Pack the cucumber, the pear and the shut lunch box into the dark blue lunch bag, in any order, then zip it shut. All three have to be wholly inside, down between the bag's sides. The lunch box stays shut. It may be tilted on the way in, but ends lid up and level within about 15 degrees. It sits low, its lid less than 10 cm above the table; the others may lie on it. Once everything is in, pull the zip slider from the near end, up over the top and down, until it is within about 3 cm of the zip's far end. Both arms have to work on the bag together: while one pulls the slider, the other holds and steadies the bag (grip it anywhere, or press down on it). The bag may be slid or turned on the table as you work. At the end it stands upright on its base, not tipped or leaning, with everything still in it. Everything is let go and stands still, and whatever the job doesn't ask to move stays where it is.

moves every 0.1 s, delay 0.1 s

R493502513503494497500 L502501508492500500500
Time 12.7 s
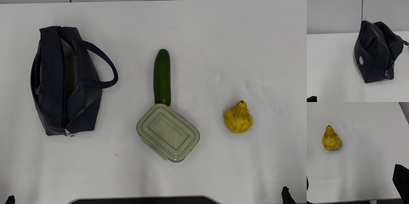C568 R573681276495556583600502505100 L422677270509552585599502488100

R485504526506489495500 L504502516484501500500
R486503525506490495500 L504501515486501500500
R485503529506490493500 L505499519486501500494
R484504533505490491500 L506498524485500500494
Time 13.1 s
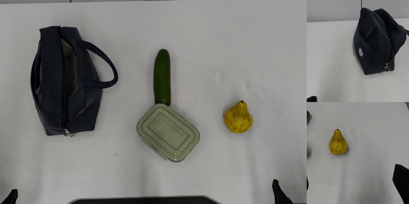C568 R568683282488552585599498515100 L422678274509566575599501487098

R485504529504492492500 L506497523487500499500
R481506528505490492500 L508498529486500499494
R476509528506488491500 L510499534485499499495
R481508521505490493500 L508498528489499499500
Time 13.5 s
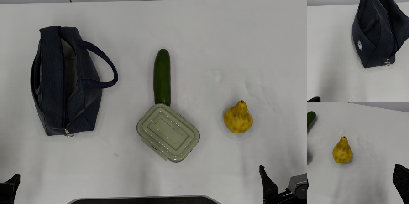C568 R562686291483550585596488526100 L425679283510579560599498486090

R478510516505488494500 L507498532491497500493
R475513513504486495500 L508499536491497500493
R475514511503487495500 L508499536491497499500
R475515508503486495500 L509499539493497499492
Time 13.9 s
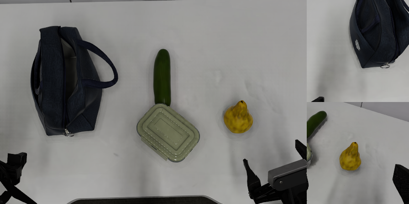C568 R554690296474548584591483538100 L427679294508587549599497489081

R474516506502485495500 L510499541494497499492
R471518504501484495500 L511500545494496498500
R479512503501488496500 L508500533496496498500
R479512502499489497500 L509500533497496498492
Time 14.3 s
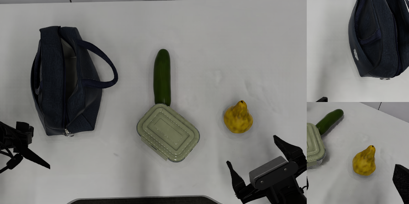C568 R547695297464549580584480550100 L429681306507591542600496492074

R478515502498488497500 L510501536498496498492
R474518502496486497500 L511499544498496498500
R479514501498488498500 L509500535499497498500
R480513501497489499500 L510500535500496498492
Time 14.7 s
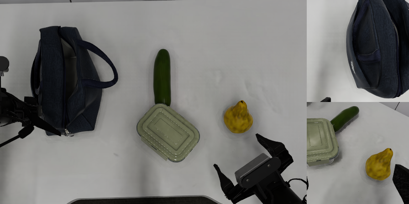C568 R541700297457553574578480559100 L431681317507592539600495495068

R479515501496489500500 L510500538501495498492
R477517502494489501500 L512500544501495498495
R482513501495492501500 L509500535501496498500
R483512503495493502500 L507504535501496498500
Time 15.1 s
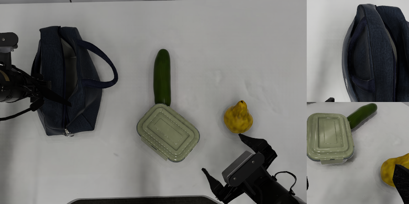C568 R534706297449558564570484570100 L434682329506592539600493500060

R484512506495494503500 L507507537501495498500
R483513508494494503500 L506510542501494498500
R486509507496495503500 L504508534501494498500
R489508506497496503500 L502508529500495499500
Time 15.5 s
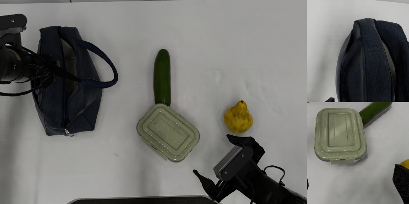C568 R530711298445561557568491573100 L436686339506592539600492504060

R491508506497497503500 L500508525500495499500
R492507506497497502500 L499509523500495499500
R493505506498497502500 L499508519501495499500
R494504505498497502500 L498506517501496499500
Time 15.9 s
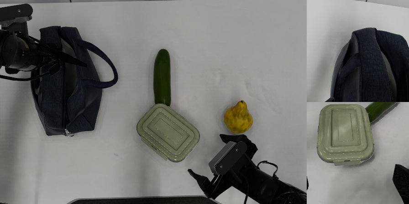C568 R528714299443563553566496575100 L436689346505593538599491508060

R494503504499498502500 L498504515501497499500
R495503504 L498503513501497499500
R496503503499499502500 L499502512501497499500
R496502504 L500502512501497499500
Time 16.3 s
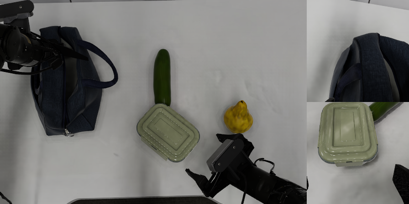C568 R526715300441563551565499576100 L436691349505593537599491510060

R496502505499499502500 L499502512501497499500
R497501504 L499502510
R498500503 L499500507
R498499502 L499499506
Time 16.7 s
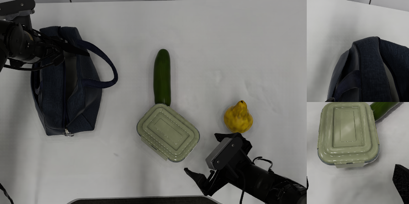C568 R526716300441563550565501576100 L436693351504593537599491512060

R498499502 L499498505
R498499502 L499498505
R498499502 L498498504
R499499502 L499498504
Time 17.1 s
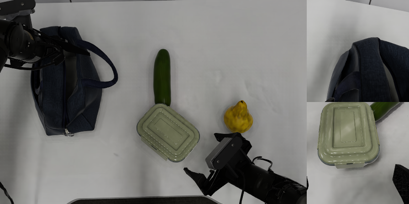C568 R526716301440563550565501576100 L436692351505593537599490512060

L499499503
L499499502
hold
hold
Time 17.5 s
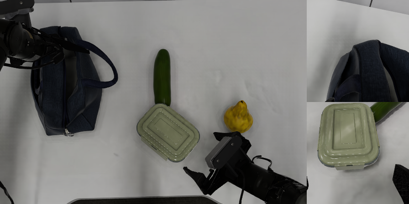C568 R525716301440562550565501576100 L436692352504592538599490513060

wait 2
R498511501498500502500 L499507498
R496523502496500504500 L497515497
R495530503497500504500 L497519497
R496532503498502504500 L498520496
R495531504502501502500 L499519496
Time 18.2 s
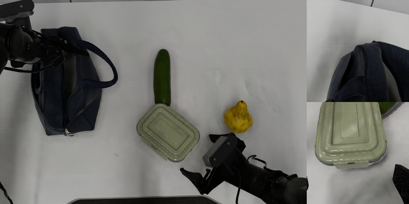C568 R523726302437562546564508577100 L435696352505592540599489513060

R495530505504501501500 L499520496
R491524508507499499500 L499516496
R489517510509498498500 L499512496
R491509509508498498500 L499507496
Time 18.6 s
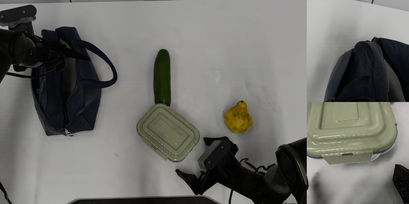C568 R521734304436560548563505577100 L435699352505592540599489513060

R491504509506499500500 L499505496
R492503508 L499506496
R492502507 L499506496
R495503504 L499505496
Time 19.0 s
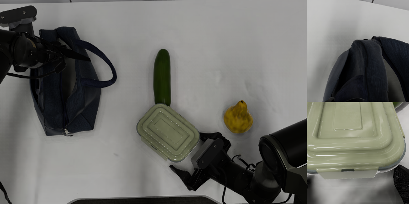C568 R517734307434556551562501579100 L435700352505592539599490513060

R496503502 L500503498
R496503503499501500500
R495503504
R495503504
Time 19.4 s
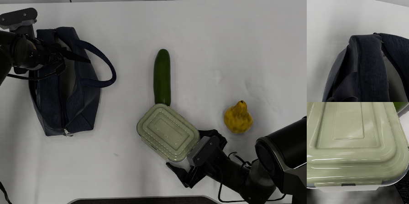C568 R515735309434555551561501579100 L435701351504592539599490513060

R496503503
R498503501499502499460 L500499500500501500460
R500503500499502499460 L500499500500501500460
R501503499499501499460 L500500499500500500460
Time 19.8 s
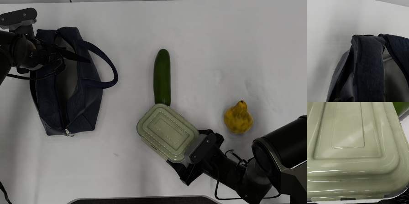C568 R514735310434555552562501578084 L435701351504592538599490513020

R502503499499501499460 L501499499500500500474
R502503499499501499460 L501499500500500500488
R501503498499501499460 L500499500500500500491
R502503498 L500499500500500500491
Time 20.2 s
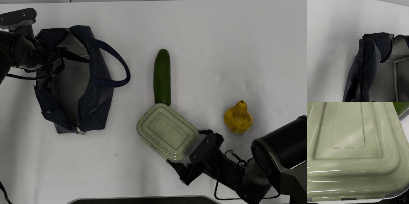C568 R514735310434555552562501578084 L435701351504592538599490513011

R502503499 L500499500500500500491
R502503498
R502502498
R501502498
R501502499
R501502499
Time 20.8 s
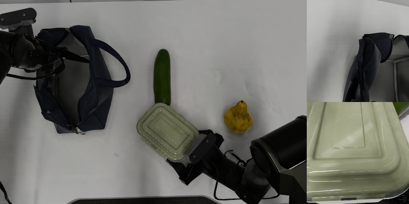C568 R514735310435555552563501578084 L435701351504592538599490513011

hold
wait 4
R504492495500499500490 L499500500501500496491
R508482491501499501490 L498500500501500493491
R513474484502499499490 L497501500502501488491
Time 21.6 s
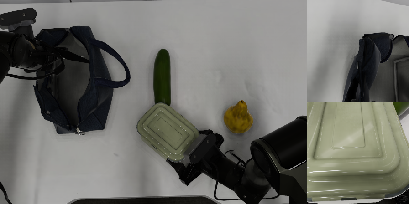C568 R516734308436558551563501577084 L434701351508592538598487513011

R515468482503500499490 L496502500502501485491
R505458499507502500490 L496503500503501483491
R494450518511505501490 L496503500503501483491
R488451527513505504490 L498503500503501487491
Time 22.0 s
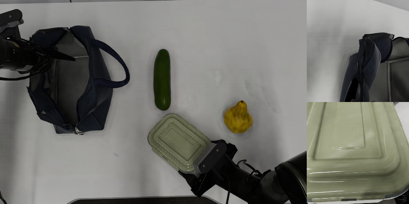C568 R521728303443564552565496576084 L432702351524588540595470512011

R485449533512508506490 L499504500502501487491
R484446535510510508490 L497504501502500486491
R484449533509509508490 L498504501502501487491
R483446534506511510490 L500505496502498487491
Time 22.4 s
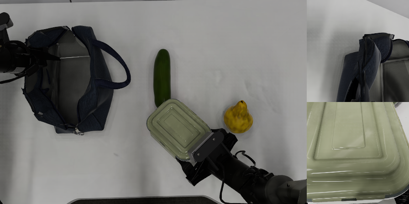C568 R520721310449563558571494570084 L431702351534584542590458510011

R482443535504512512490 L503506490501496487491
R483445532504511512490 L503505489501495489491
R483442532505508511490 L504505486502494490491
R482439532505505509490 L505505483502492491491
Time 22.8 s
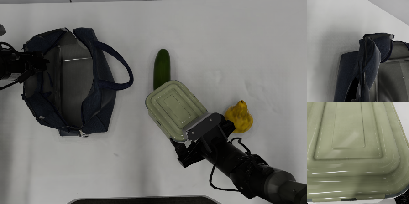C568 R517712317455566560580500560084 L432704347544578545583446514011

R483442529506502508490 L505504485502492493491
R482439530506502506490 L506503483501491496491
R483436531506501505490 L509502480501490498491
R485440528507501504490 L508501482500491500491
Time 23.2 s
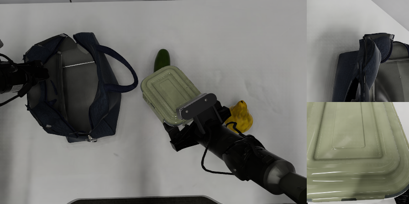C568 R513705322456570557581504558084 L433704342543575550579442520011

R485437529507501503490 L512501480500490500491
R485434531507502502490 L513501478500488499491
R487439529507502503490 L510500481500489499491
R486440528507502502490 L510500481500489499491
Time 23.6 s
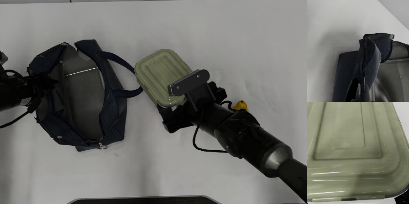C568 R510693329460573555583503555084 L438704334537576554577442528011

R486444526507502501490 L509500483501489500491
R487445525507503501490 L509499483501489500491
R489451521508502503490 L505499489501492500491
R491459515509500504490 L505499489501493500491
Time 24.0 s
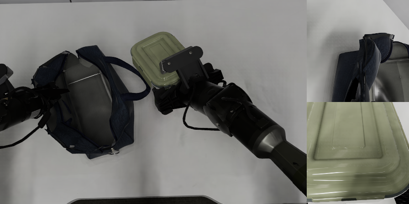C568 R508687333466577554585501552084 L442704330533576556574442534011

R493465511510499505490 L505499489501493500491
R493467510511499505490 L506499488501492500491
R493466511511499506490 L504499490501493500491
R492466511511498506490 L502499495501495500491
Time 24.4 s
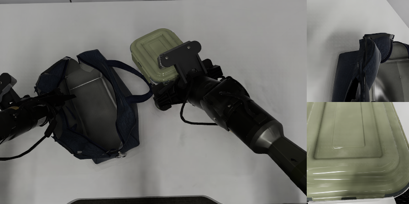C568 R507685334466577555585501552084 L444704325529576558572443539011

R493469510510498506490 L501499496501495500491
R495476507508499504490 L502499495501495500491
R497485503505499503490 L503498494502495500491
R499494501 L503499493502495500491
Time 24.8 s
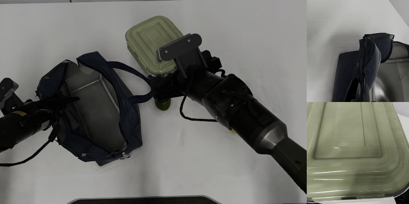C568 R506678336462571560585501553084 L445704324527576559571443541011

L502499495502495500491
L501498498502496500491
R500502499
R500502499
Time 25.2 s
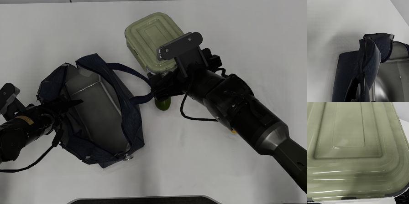C568 R505678336462570560585501553084 L446704322524577559570444544011

R500502499
R500502499
hold
hold
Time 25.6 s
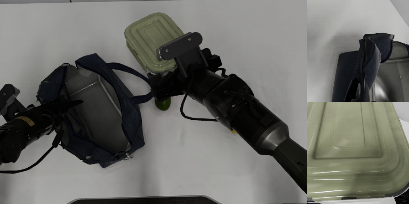C568 R505678336462570560585501553084 L446704322524576560569443544011

hold
hold
hold
hold
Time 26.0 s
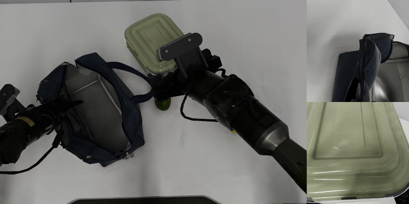C568 R505678336461570560585501553084 L446704323524575561569443543011

hold
R487500493499500500490
R474499485498500500490
R465499480496500501490
R463500480496501500490
R464502481497502499490
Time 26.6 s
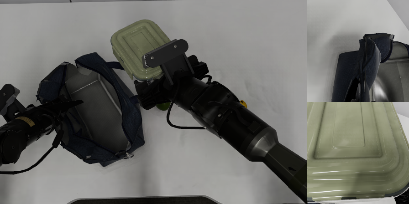C568 R495677330459571558584504555084 L446704323524575561569443543011

R465503481497502499490
R465502481498503499490
R465501481499504500490
R466501482500504500490
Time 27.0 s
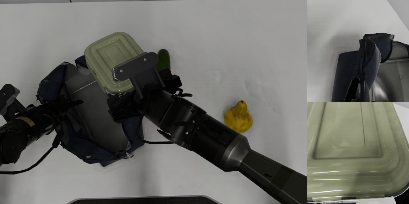C568 R482677322459572556584506554084 L446704323524575561569443543011

R467503482500506500490
R467505483500507499490
R474505487500507499490
R486511493493506498490
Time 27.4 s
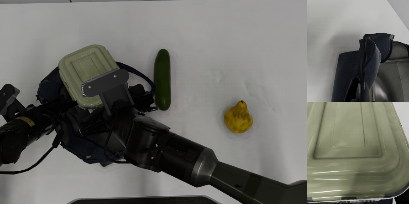C568 R469678314459571557586509550084 L446704323524575561569443543011

R497516498486506496490
R504521501481505495490
R506526499479503494490
R506529498480502493490
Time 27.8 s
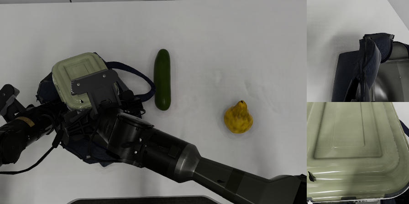C568 R468682314462580546588516544084 L446704322524575561569442544011

R506529498482502492490
R509528499486500491490
R512527499488499490490
R513525500490497489490
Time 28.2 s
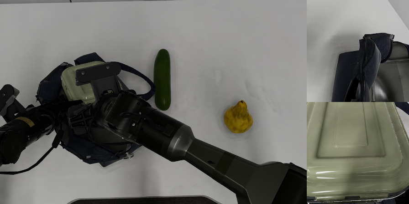C568 R469688315467588534590519540084 L446704322524576561569442544011

R514524502491497488490
R514525505492496486490
R513527505493495484490
R514529505495493484490
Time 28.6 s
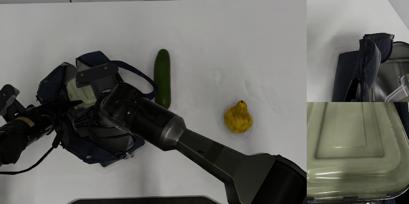C568 R471696316476594525589511544084 L446704322524575561569442544011

R516529505496493484490
R515521504497495488490
R513518504498498490490
R511516504498499492490
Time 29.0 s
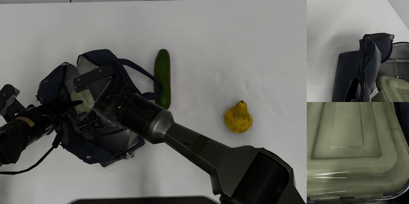C568 R473702316483596521587505549084 L446704322524575561569443544011

R510516505498499492490
R510513504499499493490
R510513503499500494490
R510512502499501494490
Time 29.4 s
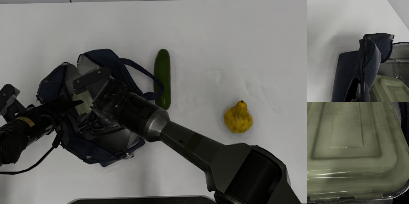C568 R472705317485597520586503551084 L446704322524575561569443543011

R509514502498501494490
R509516502498501494490
R509516502498501495490
R509514501498501495490
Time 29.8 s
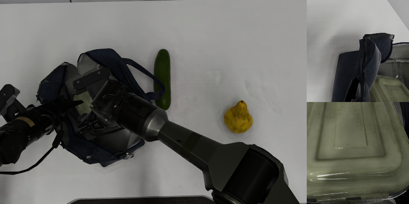C568 R472707317485597520586502551084 L446704322524575561569443543011

R510511501498501495490
R510509500498501495490
R510508500498501495490
R510507500499501495490
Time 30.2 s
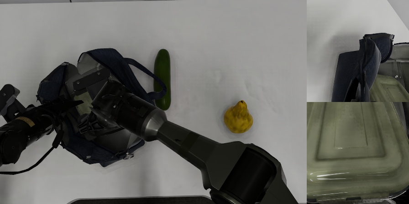C568 R472708318486597520586502551084 L446704322524575561569443543011

R510507500499501495490
R510506500499501496490
R508505499499501496490
R506504499499501497490
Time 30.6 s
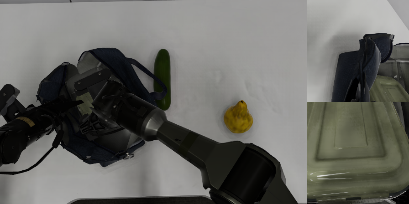C568 R474710318489597519586500551084 L446704322524575561569443543011

R503502499
hold
hold
hold
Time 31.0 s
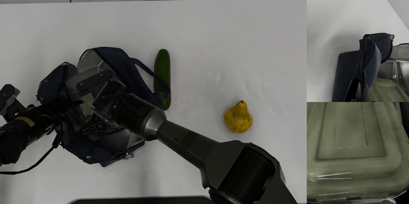C568 R475710318490598519586499550084 L446704322524575561569443543011

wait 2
R498504501
R496509502499500500490
R494513503
R493514505499500500490
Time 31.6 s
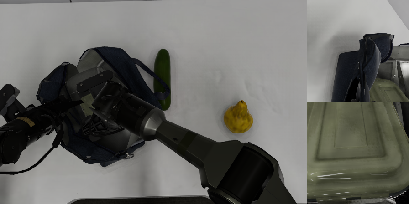C568 R475713318492598518586498550084 L446704322524575561569443543011

R493508505499500501514
R495504504500500501506
R497501503
R499504500
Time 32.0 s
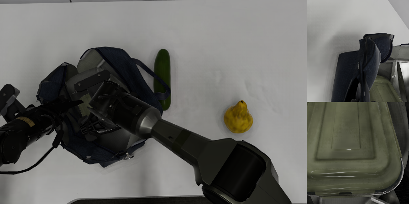C568 R473714319491598519586499550091 L446704322524576561569443544011

R500504500
R500504500
R500504500
R500504499499500500505
R501504498499500500505
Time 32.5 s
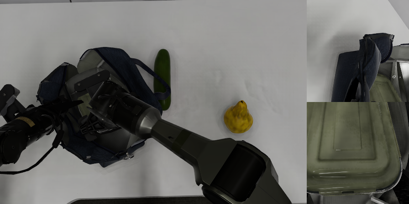C568 R473714319490598519586499550094 L446704322524576561569443544011

R502503496499500500507
R504503495
R505503491
R506503489
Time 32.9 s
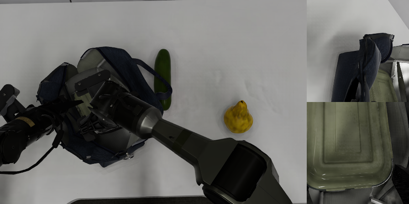C568 R473714319489597520586500550099 L446704322524576561569443544011

R507503487
R508504486498500498500
R508504485498500498500
R508504485498500497500
